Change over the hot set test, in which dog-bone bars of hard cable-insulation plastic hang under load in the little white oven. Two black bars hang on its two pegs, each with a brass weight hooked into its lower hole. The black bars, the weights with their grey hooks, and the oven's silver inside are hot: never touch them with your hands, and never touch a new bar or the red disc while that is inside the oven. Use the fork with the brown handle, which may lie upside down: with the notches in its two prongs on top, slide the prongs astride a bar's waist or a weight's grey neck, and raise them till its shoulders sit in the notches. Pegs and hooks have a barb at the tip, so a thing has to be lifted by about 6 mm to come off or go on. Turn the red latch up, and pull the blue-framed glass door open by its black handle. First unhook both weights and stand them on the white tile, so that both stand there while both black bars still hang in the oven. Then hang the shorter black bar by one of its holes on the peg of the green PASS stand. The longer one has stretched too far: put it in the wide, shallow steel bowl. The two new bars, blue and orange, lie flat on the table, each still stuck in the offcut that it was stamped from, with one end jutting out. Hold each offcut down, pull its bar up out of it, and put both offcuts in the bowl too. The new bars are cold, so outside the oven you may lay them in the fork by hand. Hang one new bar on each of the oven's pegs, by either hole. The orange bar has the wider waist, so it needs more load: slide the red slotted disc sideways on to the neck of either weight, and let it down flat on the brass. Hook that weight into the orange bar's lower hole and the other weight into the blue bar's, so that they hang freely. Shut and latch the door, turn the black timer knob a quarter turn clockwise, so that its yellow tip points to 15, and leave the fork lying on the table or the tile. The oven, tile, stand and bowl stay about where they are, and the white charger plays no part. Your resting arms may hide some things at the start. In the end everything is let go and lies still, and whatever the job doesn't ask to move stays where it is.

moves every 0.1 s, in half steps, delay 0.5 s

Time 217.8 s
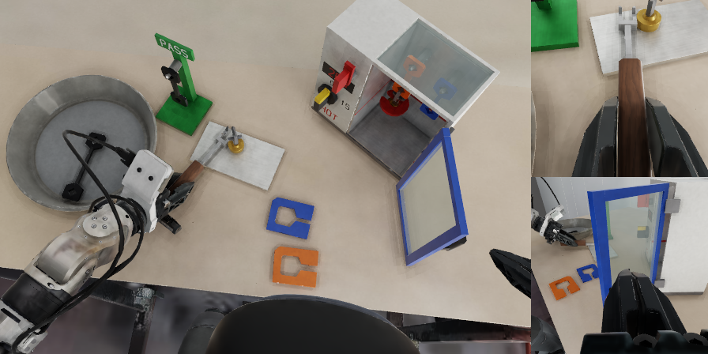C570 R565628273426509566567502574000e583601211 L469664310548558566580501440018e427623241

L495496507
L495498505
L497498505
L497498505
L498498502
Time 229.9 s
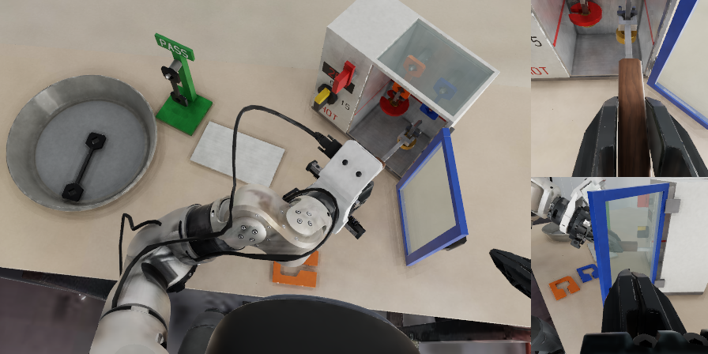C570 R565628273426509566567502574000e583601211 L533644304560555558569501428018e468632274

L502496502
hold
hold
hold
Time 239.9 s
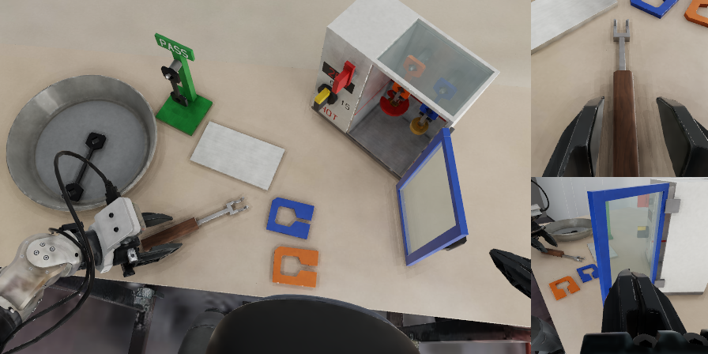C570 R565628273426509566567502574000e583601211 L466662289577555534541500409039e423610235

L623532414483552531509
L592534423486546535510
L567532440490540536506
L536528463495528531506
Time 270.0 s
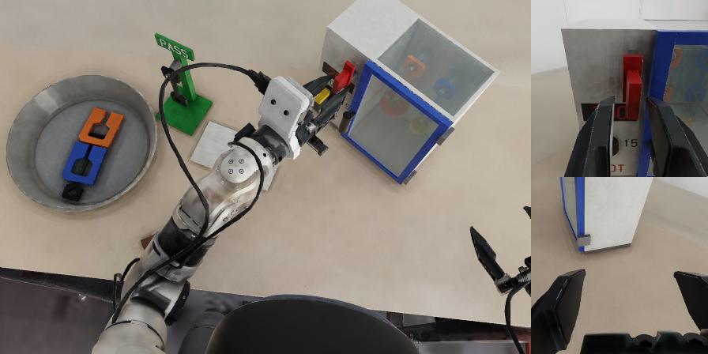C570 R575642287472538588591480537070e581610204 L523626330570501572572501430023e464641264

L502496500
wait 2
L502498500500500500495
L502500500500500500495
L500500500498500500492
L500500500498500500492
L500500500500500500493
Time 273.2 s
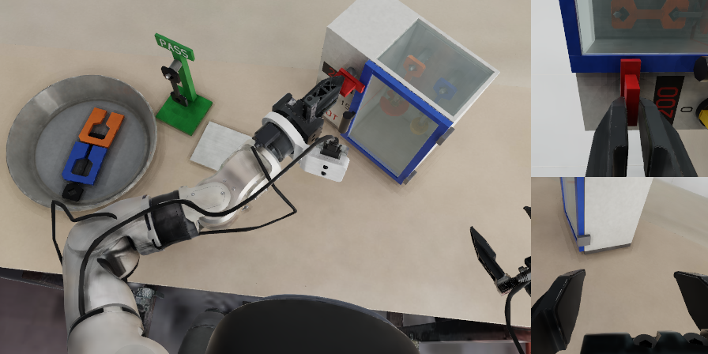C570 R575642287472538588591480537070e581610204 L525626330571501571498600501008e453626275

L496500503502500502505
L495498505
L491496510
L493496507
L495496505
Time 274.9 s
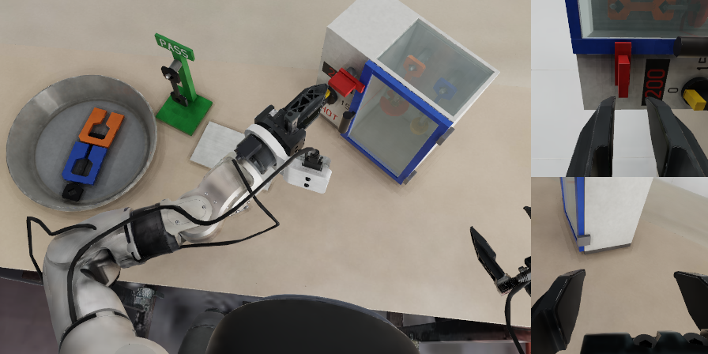C570 R575642287472538588591480537070e581610204 L519627326570502571501600496022e447627271

L496530501453502453505
L500536502453502451500
L501538504453502451500
L503536508453500451500
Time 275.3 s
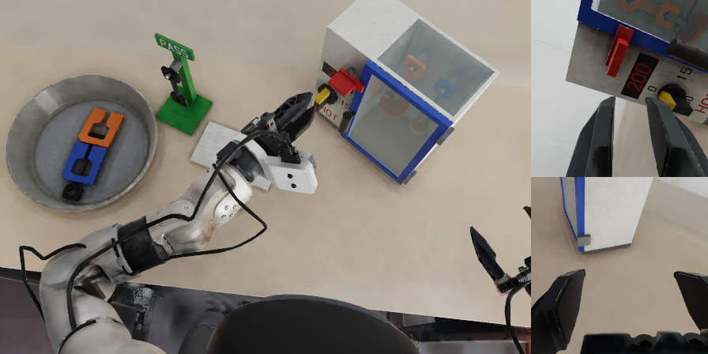C570 R575642287472538588591480537070e581610204 L515629325570502572524594475022e445630266

L503536508453502453500
L505536507453502453500
L506534509453502451500
L508528509455504453505
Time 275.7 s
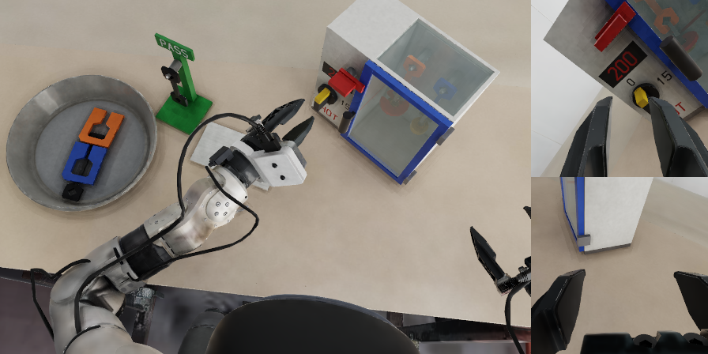C570 R575642287472538588591480537070e581610204 L514636325570501572550570450026e446636262

L507522507460504456505
L505516503468504465500
L506510501475504472500
L508504497485504482500
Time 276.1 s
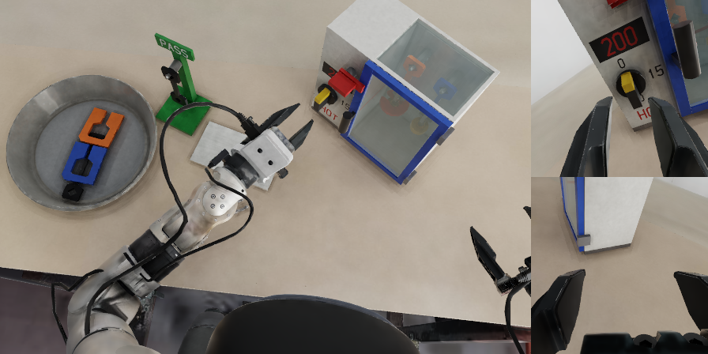C570 R575642287472538588591480537070e581610204 L513643328569502572566539436026e450640260

L511502494492504489500
L511498492497504494500
L510498490499506496500
L510498490499506496500
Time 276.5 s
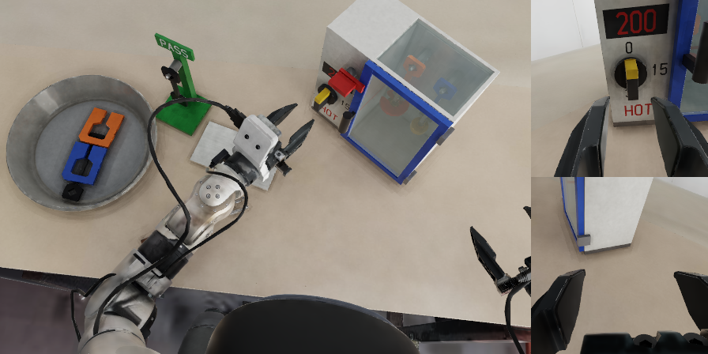C570 R575642287472538588591480537070e581610204 L513646330569502572572511431030e454642259

L511498492499504496500
L509502492
L509502492
L507500495
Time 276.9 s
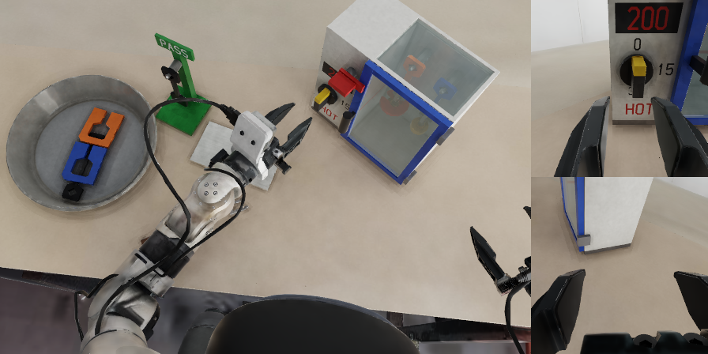C570 R575642287472538588591480537070e581610204 L512647331568502573573502432030e455642259

L504498497
hold
hold
L512500510
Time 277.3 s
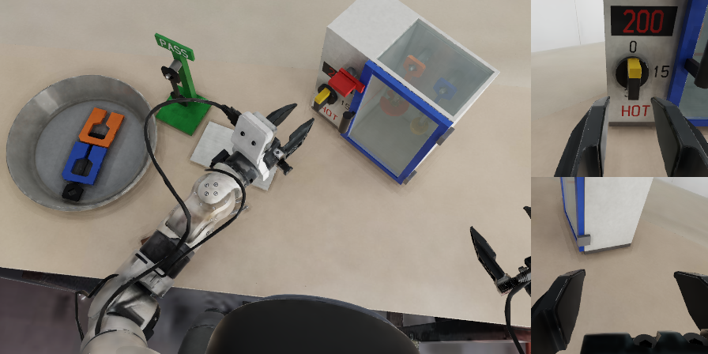C570 R575642287472538588591480537070e581610204 L513647331569501572572501431030e455642259

L521498517
L522500523
L513502516
L511502514501500504495
L511500514503500504495
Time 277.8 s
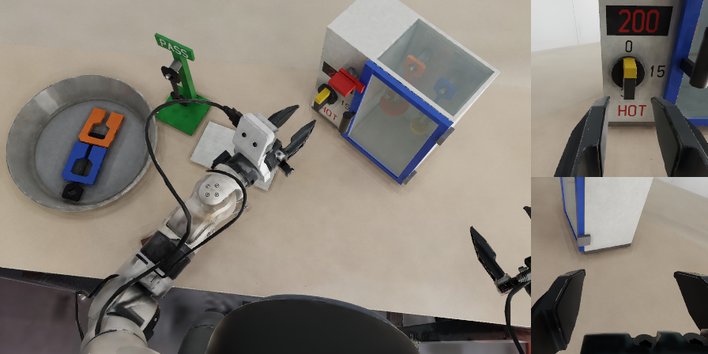C570 R575642287472538588591480537070e581610204 L514647330570501572572501430030e455642259

L513500514
L513502514
L513500514
L510498512
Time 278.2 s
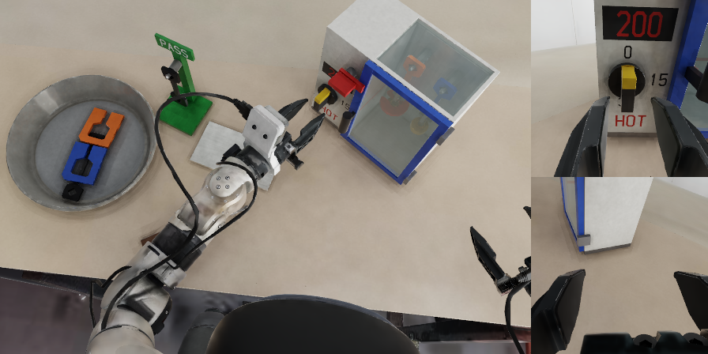C570 R575642287472538588591480537070e581610204 L517647333570501572572499430030e458642261

L505498507
L503498504
L502496502
L504496501
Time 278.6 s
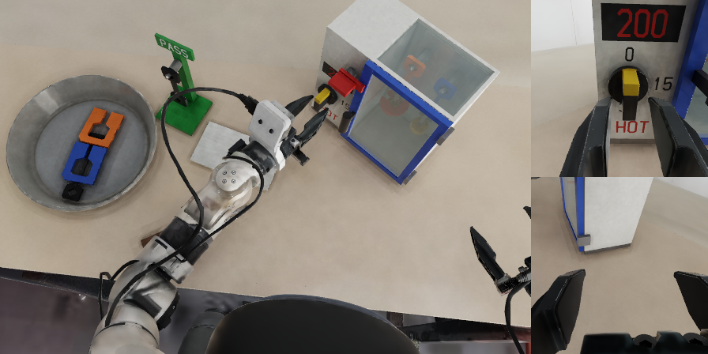C570 R575642287472538588591480537070e581610204 L519647335570501572572500430026e460642263

L504494501
L502496502
hold
hold
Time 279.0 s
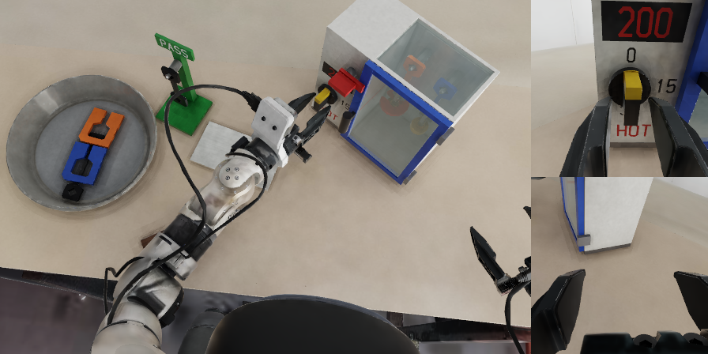C570 R575642287472538588591480537070e581610204 L520648336569502572572500431026e462641264

hold
L500500500500500500495
L500500500500500500495
L500500500500500500492
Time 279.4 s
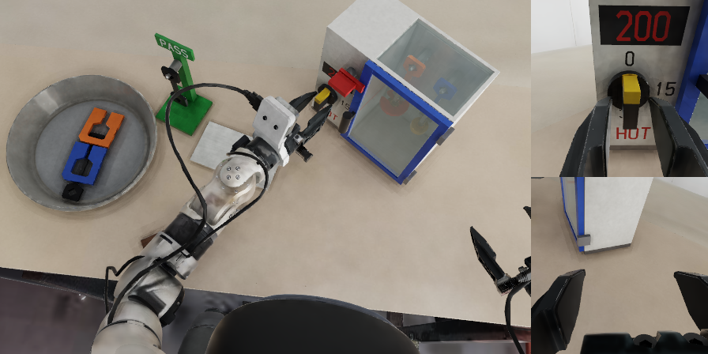C570 R575642287472538588591480537070e581610204 L521647336570501572572501430026e462641264

L500500500500500500492
L500500500500500500492
L500500500500500500493
L500500500500500500494
L500500500500500500495
L500500500500500500495
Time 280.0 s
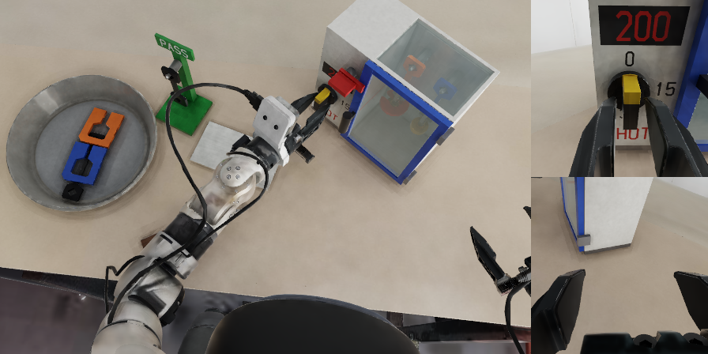C570 R575642287472538588591480537070e581610204 L521647336570501572572501430018e462641264

L500500500500500500495
L500500500500500500495
L500500500525500526506
L500500500551500550500
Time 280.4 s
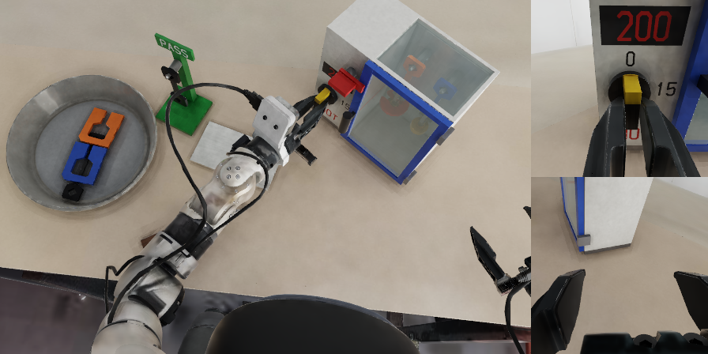C570 R575642287472538588591480537070e581610204 L520647336570501572572501430010e462641264

L502500500569500569500
L502500498574502575500
L502502498574502577500
L502502498576502574500
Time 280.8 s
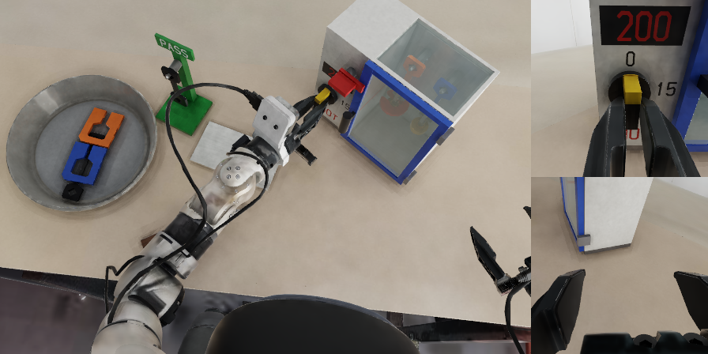C570 R575642287472538588591480537070e581610204 L520647336570501572572503430010e462641265

L502502498576500574500
L500502500576500574500
L500502500574500575500
L500502500574500575500
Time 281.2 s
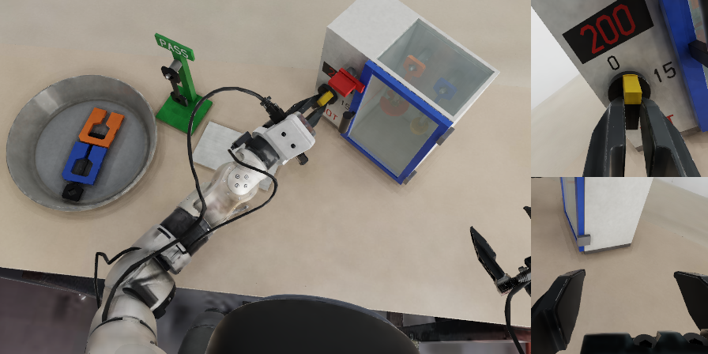C570 R575642287472538588591480537070e581610204 L521647336570502571559555441010e460638267

L500502500549498548500
L498500500524498524500
L498500500505500505500
hold
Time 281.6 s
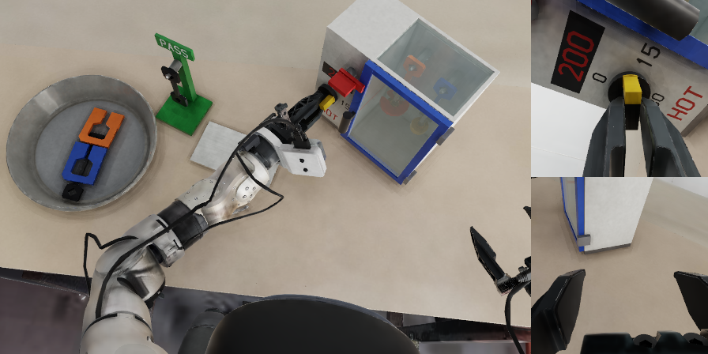C570 R575642287472538588591480537070e581610204 L521646336571501571523594475010e458635270

hold
hold
L500500500500500500514
hold
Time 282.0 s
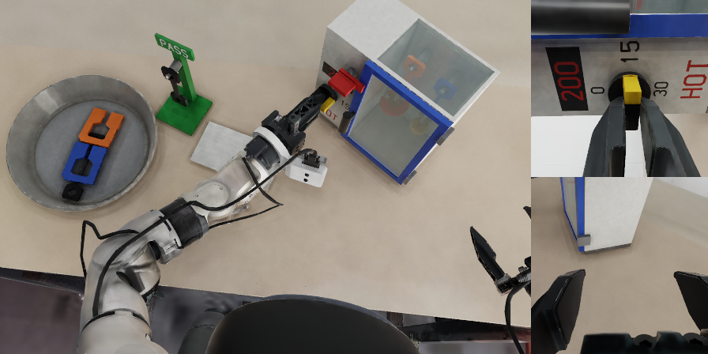C570 R575642287472538588591480537070e581610204 L521647335571501571497600501010e457633271

L497498505
L497498505500496500492
L496498503500498500495
L496498503502498498494
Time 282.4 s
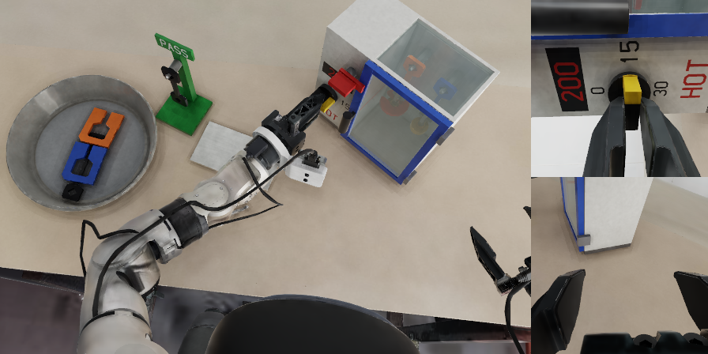C570 R575642287472538588591480538070e581610204 L522647335571501570497600501012e457633271

hold
L496500503
hold
hold
